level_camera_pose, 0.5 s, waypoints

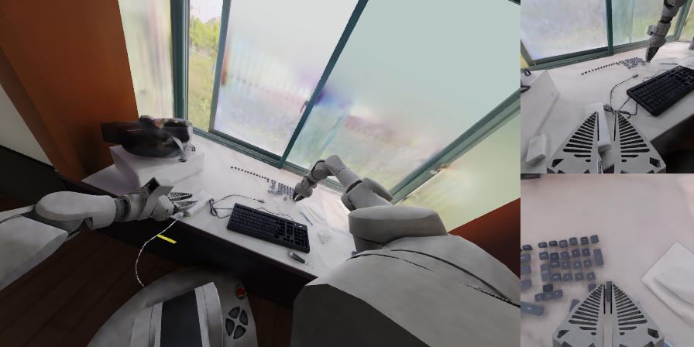R 454 633 661, 10 96 26, 93 0 -37, 11. L -128 525 406, 50 52 70, 79 7 -61, 31. Base. Head -29 44. Camera 653, 19 59 78, 95 -31 0
R614658415510596526593500463011 L468631352550552570579507439031 B500500500 E500500

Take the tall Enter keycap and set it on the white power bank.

R614658415510596526593500464007 L469631352550551570578507438032
